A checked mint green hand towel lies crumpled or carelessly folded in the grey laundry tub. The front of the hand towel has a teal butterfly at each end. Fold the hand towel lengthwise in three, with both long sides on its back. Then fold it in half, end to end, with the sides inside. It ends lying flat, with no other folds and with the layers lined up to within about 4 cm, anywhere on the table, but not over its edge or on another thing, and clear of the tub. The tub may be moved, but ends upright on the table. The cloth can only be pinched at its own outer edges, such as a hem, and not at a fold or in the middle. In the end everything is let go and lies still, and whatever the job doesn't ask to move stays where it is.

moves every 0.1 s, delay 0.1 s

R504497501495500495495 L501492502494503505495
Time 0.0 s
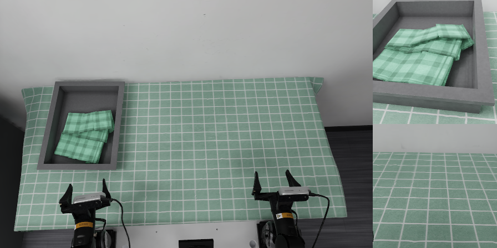C568 R569724300497527596600496504099 L415725291480536591598509517099

R507493502490500489495 L501484505489506510495
R510490503487500486492 L502478508485508514492
R512488503486499484494 L502477510484509515494
R514490504485499484492 L502479513483510515492
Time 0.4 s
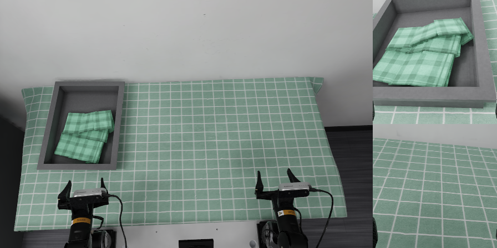C568 R571721300501538593599485505091 L415719292482546587597521509090

R515491505484499484494 L502481515482511515495
R516492506484498485492 L501483518482512514493
R517492506484497486494 L501485519483514514494
R518493507483496487492 L502488522483515512492
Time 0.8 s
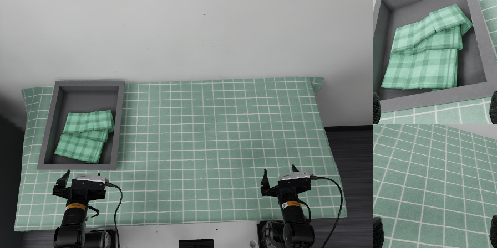C568 R577718302509555583594468512080 L414712299483562577591540488079

R519493507483495488494 L504489524483515511494
R518494508484493491492 L504492527483514510492
R516494509485492493494 L502494528483514510495
R516495510485492493492 L501498529483515510493
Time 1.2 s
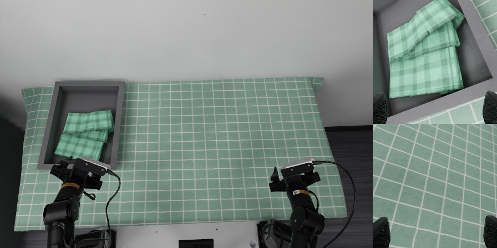C568 R582716304512566574589460522071 L415709306486573567584544469070

R518496510484493493494 L501500530483516510494
R522499509484493493491 L502503531484517510492
R524500508483492494494 L503506532484518509495
R525502507484492495492 L502510532484518509492
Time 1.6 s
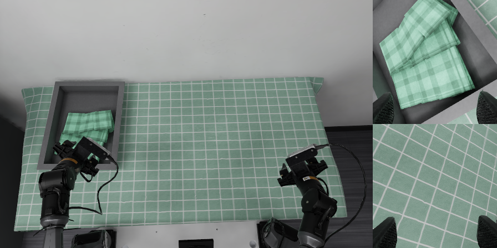C568 R588715308512577563584459535061 L414709317490584554572544446061

R526502506484492496494 L502512532483518508494
R527504505484491497492 L502515532484519507492
R528505505484491497494 L502518532484519507495
R529506504485490499492 L503522531484520506493
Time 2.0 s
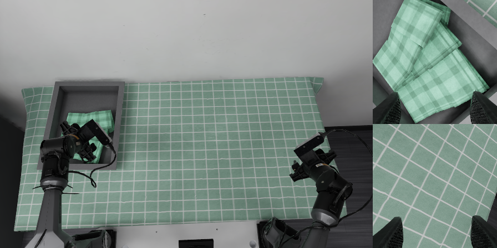C568 R597716311510586550579463549051 L413714328492591540556537426051

R529508502485490500494 L504525531483519505495
R528509501487490501492 L504527527484518504492
R524508500489492501494 L504525522486517504494
R521507499490493501500 L503522517489515503500
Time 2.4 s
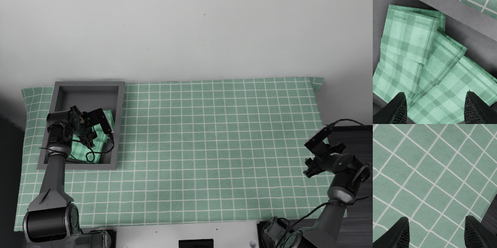C568 R606719312505593537573471562041 L413722338495597525539525411041

R513505498493495501500 L503514510493509502500
R511504498494496501494 L503512507494507501495
R510504498495496501494 L504511506494507501495
R510504499495496501500 L504512507494507501500
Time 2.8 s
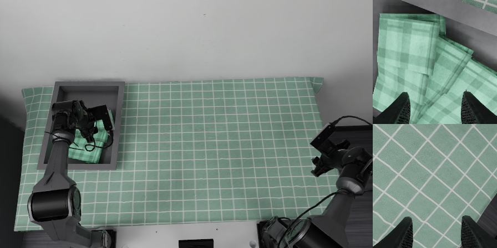C568 R610720312503595531570476567036 L413726342496598520530520407036

R509504498496497501500 L503511505494507501500
R509504498496497501500 L503510504495506500500
R508504498496497501500 L503509504495505500500
R508503498496497501500 L503509504495505501500
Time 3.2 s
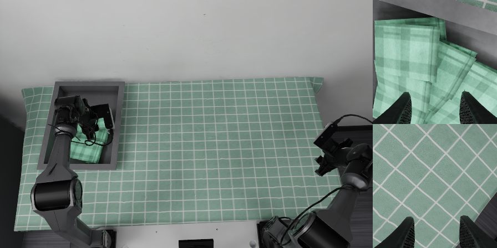C568 R612721313501596529568478570036 L413729345497599515525516404036

R507503498496498501500 L503509504495505501500
R506503498497498501500 L503507502496504500500
R504502498 L503504500497503500500
R502501498 L503502499
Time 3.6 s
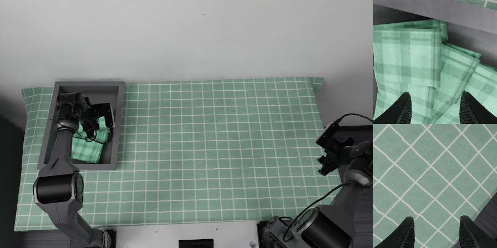C568 R614722313501596527567480571036 L413731346497599513521513403036

R502501498 L503502498
R502501498 L503502498
R502501498 L503502498
L502502498
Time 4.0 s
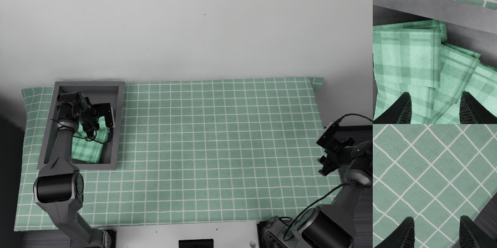C568 R614722313500597526567481572036 L414731346497599512521512403036

hold
hold
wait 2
L485502502500493501500
L471505503500486501500
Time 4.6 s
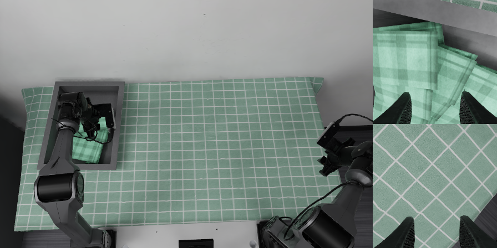C568 R614722312500597526567481572036 L414732346497599511520512403036

L469505502500485501500
L462506502501482502500
L459506503501481502500
L465505504501483502500
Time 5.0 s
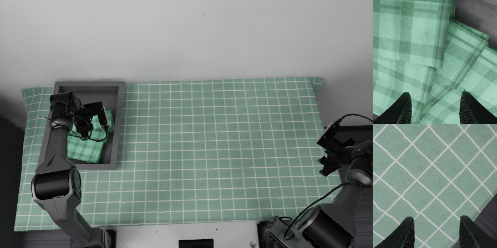C568 R614722312500597526567481572036 L403734345493599509537510408036

L463505504501483502500
L464505504502483502500
L466504504502484501500
L475503503502488501500
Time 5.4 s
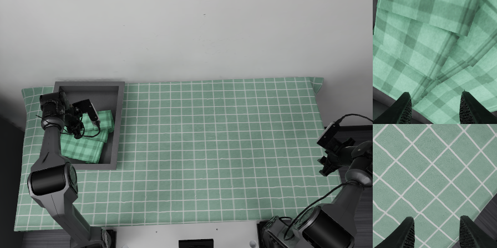C568 R614722312500597526567481572036 L392736345490599507552511415036

L479502503501490501500
L481502503501491501500
L482502503501491501500
L483501501501491501500
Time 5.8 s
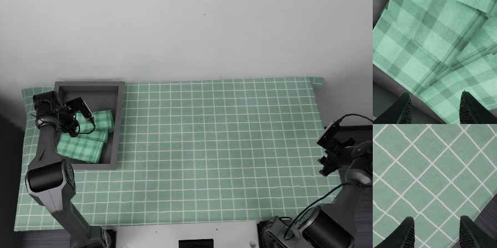C568 R614722312500597526567481572036 L387737347489599507559512420036

L484501500501492501500
L486501500501493501500
L487501500501494500500
L487501500501494500500
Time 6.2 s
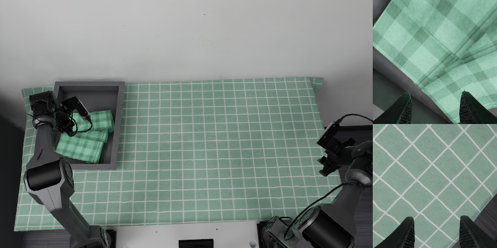C568 R614722312500597526567481572036 L383738347487599506563513424036

L488500500501494500500
L491500500504472498500
L494500499506451496500
L496500499509435495500
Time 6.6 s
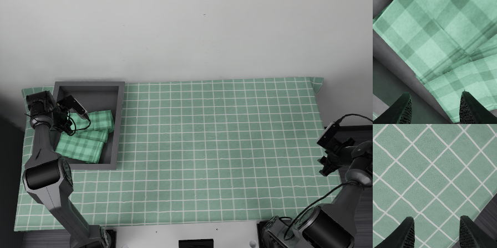C568 R614722312500597526567481572036 L381738347487599506585514449036

L496499499510430494500
L497499499510429494500
L497499499510429494500
L497499499511429494500
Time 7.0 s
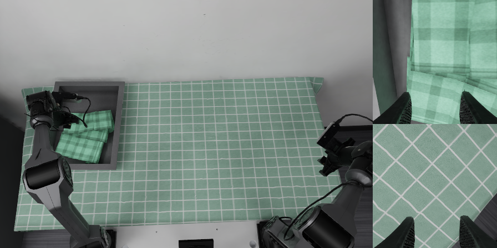C568 R614722312500597526567481572036 L380738346487599505598512515036

L498499500511429494500
L498499500511429494500
L497499501512428494500
L496499501512428495500
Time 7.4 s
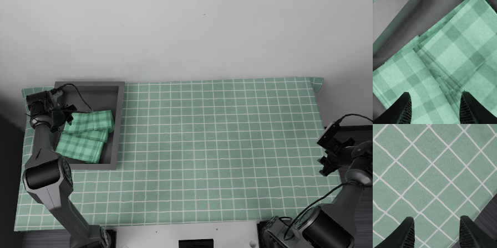C568 R614722312500597526567481572036 L381738345488599503557504582036

L496499502512429495500
L496499502509452497500
L496499502505474499500
L496499501503492500500
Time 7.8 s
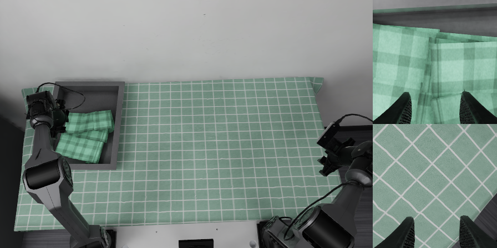C568 R614722312500597526567481572036 L381738345488599504500496600036

L496499501502497501500
L496499502
L496499501
L497499501
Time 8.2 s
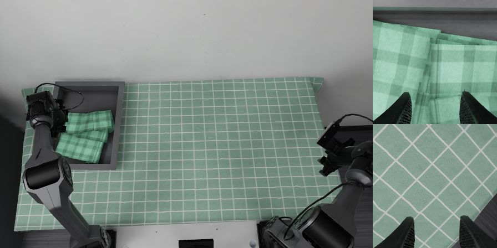C568 R614722312500597526567481572036 L381738345487599504499496600036

L498499501
hold
hold
hold
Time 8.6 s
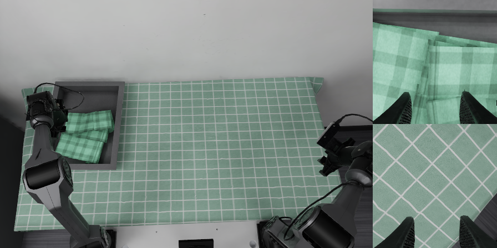C568 R614722312500597526567481572036 L380738345487599505499495600036

L501514500498501496500
L501526500496502494500
L502534501495502492500
L503526501496502493500
L503522502497502494500
L502518503499502495500
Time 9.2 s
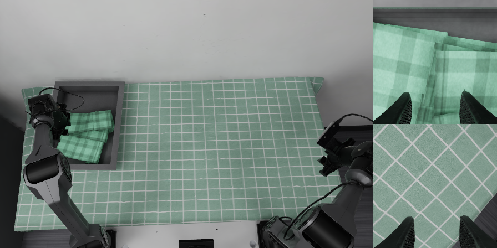C568 R614722312500597526567481572036 L380747344493600499500501600036

L502518503499502495500
L502517503499502495500
L503513502499501496500
L503511503499501497500
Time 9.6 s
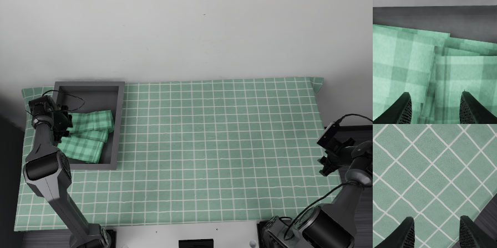C568 R614722312500597526567481572036 L380752344497600498501502600036

L502509503
L502510503499501497500
L502511503499501497500
L502511503499501497500
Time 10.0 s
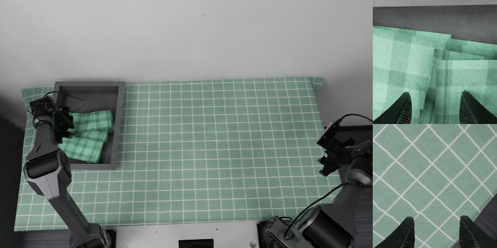C568 R614722312500597525567481572036 L380755344498600497502503600036

L502508502500501497464
L502504502500500497464
L502503502500500498480
L502503502500500498489
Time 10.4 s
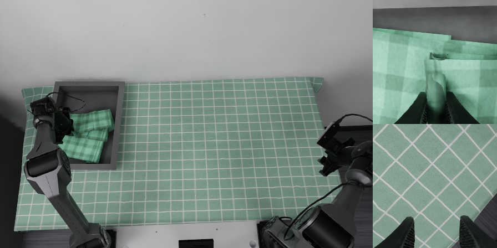C568 R614722312500597525567481572036 L380756345499600497502503600012

L503503502500500498489
L502503502500500498489
L502502501
L502502500
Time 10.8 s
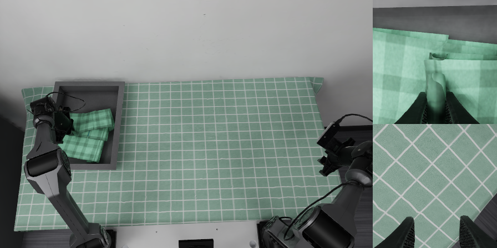C568 R614722312500597525567481572036 L381756345500600497502503600012

L501501499
hold
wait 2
L500486500506504503490
L500471501513508506490
